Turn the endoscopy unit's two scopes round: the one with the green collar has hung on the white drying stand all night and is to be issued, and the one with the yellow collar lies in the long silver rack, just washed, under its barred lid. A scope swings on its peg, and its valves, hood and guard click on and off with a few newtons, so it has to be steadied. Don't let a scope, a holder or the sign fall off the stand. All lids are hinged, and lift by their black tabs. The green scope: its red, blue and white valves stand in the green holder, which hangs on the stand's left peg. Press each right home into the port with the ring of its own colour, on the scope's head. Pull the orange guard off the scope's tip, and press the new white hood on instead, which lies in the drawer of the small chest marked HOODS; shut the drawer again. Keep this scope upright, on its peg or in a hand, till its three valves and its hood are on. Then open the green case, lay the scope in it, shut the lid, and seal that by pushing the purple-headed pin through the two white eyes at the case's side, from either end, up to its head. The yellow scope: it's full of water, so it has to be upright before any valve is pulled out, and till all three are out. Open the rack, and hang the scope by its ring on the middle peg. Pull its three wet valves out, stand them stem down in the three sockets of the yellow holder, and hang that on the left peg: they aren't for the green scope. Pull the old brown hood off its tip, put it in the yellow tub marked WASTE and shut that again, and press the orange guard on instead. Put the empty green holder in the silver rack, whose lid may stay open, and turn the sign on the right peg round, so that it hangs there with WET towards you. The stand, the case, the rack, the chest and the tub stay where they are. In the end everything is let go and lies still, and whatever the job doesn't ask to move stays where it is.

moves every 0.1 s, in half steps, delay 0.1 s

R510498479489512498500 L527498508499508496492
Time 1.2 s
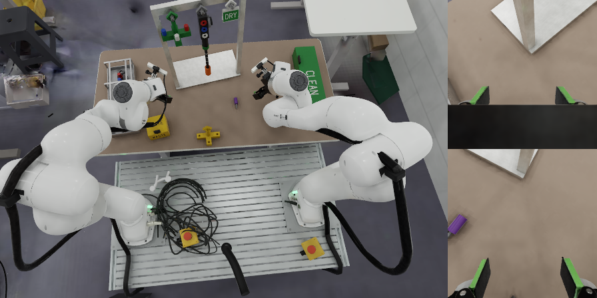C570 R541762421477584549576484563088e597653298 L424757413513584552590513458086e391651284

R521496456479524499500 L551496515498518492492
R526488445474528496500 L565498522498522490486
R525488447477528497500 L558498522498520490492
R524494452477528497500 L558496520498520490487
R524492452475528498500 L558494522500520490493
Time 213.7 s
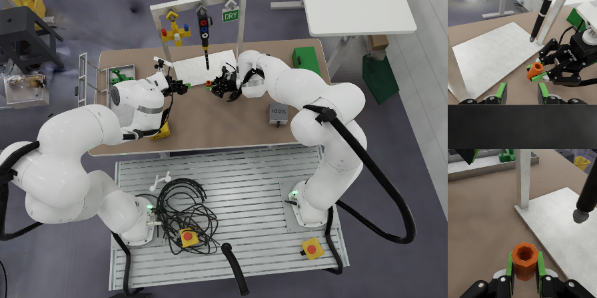C570 R475768429413544521523499597028e570664335 L454743417558559556579477443045e388651291

R500484527 L543458546536508488500
R500488527 L541464546536508488500
R498490525 L538464543536508488500
R499490525 L536462541535508490500
R500488527 L537462539535508490500
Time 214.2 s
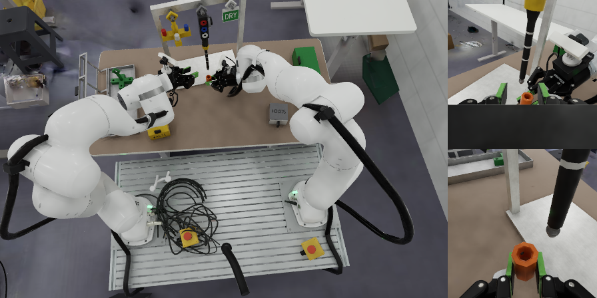C570 R475764436413545522524499597028e570665337 L466731430569529567571492430045e394652297

R499490523 L539468538530508489500
R498492519 L533476536524506490500
R500498508 L522484524514504497500
R501500506 L519490520506502499500
R501498506 L520492518504500499500
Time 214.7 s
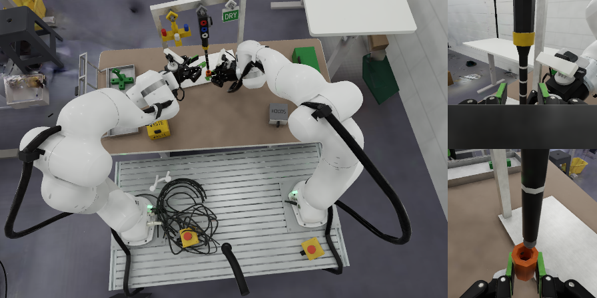C570 R475762439413545522523499597028e570666338 L473726437572515567568500427045e399653302

R499498506 L525496521503500497500
L515498513
L510498508
L508496508
L513498511
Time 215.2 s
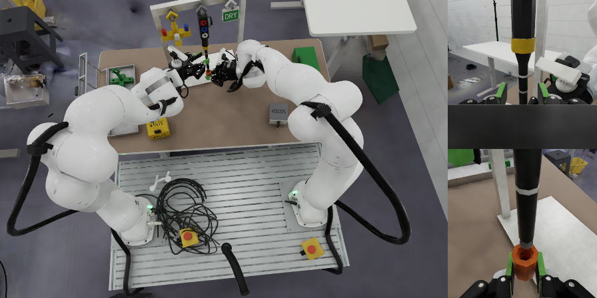C570 R475762440413545521523499597028e569666338 L476726440573514567568500427045e401654305

L513500511
L512500509
L512498509
L508500506500500500460
L505498503500500500460
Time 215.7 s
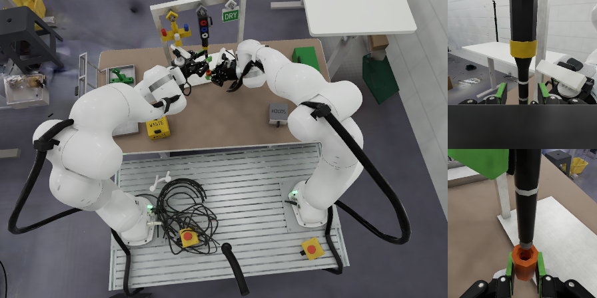C570 R475762440413545521523499597028e569666338 L479726442573514567568500427042e403655307

L500498500500500500460
L500498498500500500468
L500498498500500500477
L502498498500502500486
L502498498500502500486
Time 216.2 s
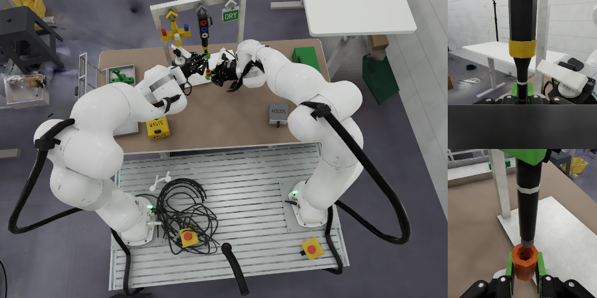C570 R475762440413545521523499597028e569666338 L479727442573514567568500427013e403655307

L500498498500500500486
hold
hold
hold
hold
